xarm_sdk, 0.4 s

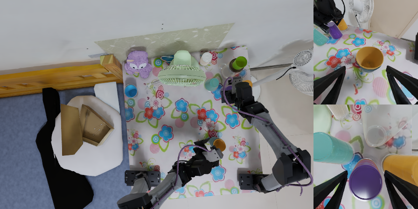R 478 -162 64, 49 9 -87, 17 -98 0, 78. L 183 -55 114, 44 -70 -57, -85 -52 -2, 89. Camera 329 162 1057, 7 7 -99, 1 -100 -7
right.set_servo_cartesian([477.9, -162.2, 64.0, -179.8, -30.0, 9.9])
right.set_gripper_position(736)
left.set_servo_cartesian([182.6, -55.4, 113.7, -178.0, -55.4, -60.4])
left.set_gripper_position(846)

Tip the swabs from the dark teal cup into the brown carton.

right.set_servo_cartesian([464.4, -165.0, 118.4, -179.6, -30.9, 9.7])
right.set_gripper_position(734)
left.set_servo_cartesian([189.7, -84.2, 102.5, -179.8, -59.1, -66.1])
left.set_gripper_position(850)
